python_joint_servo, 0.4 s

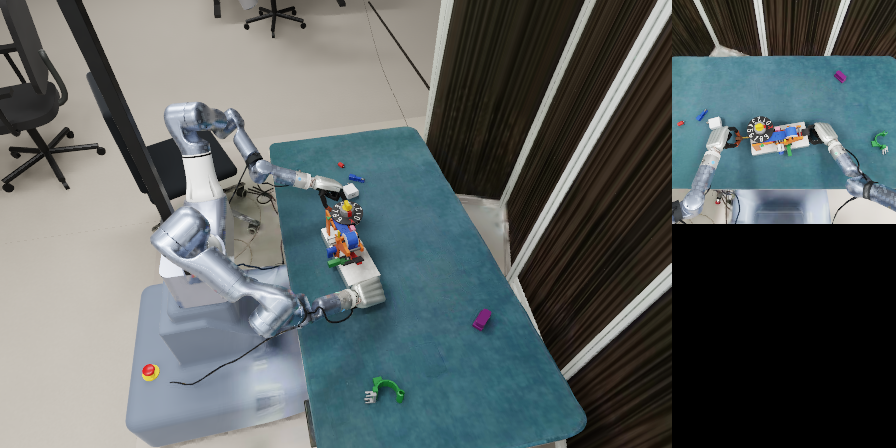R joints 41 -99 15 -66 -66 40 6, 434 -127 18, -14 83 -54, 99 17 0, 0, tips -16 102 94, -37 108 127, -34 77 77, -48 82 64, -65 80 58. L joints -21 -99 -33 -99 39 54 46, 413 183 58, 12 -66 -74, 98 18 0, 14, tips -6 102 109, 12 113 144, 13 82 71, 32 78 72, 49 80 66. Camera 225 -829 1142, 12 65 -75, 98 -19 -1
right.servo_j([0.710, -1.729, 0.265, -1.152, -1.156, 0.697, 0.112])
right.gripper.move(0.000)
right.move_thumb(-0.016, 0.102, 0.094)
right.move_index(-0.037, 0.108, 0.127)
right.move_middle(-0.034, 0.077, 0.077)
right.move_ring(-0.048, 0.082, 0.064)
right.move_little(-0.065, 0.080, 0.058)
left.servo_j([-0.367, -1.721, -0.575, -1.725, 0.675, 0.936, 0.797])
left.gripper.move(0.014)
left.move_thumb(-0.006, 0.102, 0.109)
left.move_index(0.012, 0.113, 0.144)
left.move_middle(0.013, 0.082, 0.071)
left.move_ring(0.032, 0.078, 0.072)
left.move_little(0.049, 0.080, 0.066)

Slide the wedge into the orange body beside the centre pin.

right.servo_j([0.715, -1.733, 0.264, -1.164, -1.160, 0.696, 0.110])
right.move_thumb(-0.016, 0.102, 0.095)
right.move_middle(-0.034, 0.078, 0.077)
left.servo_j([-0.397, -1.760, -0.577, -1.712, 0.657, 0.967, 0.821])
left.gripper.move(0.000)
left.move_thumb(-0.006, 0.102, 0.110)
left.move_index(0.012, 0.112, 0.144)
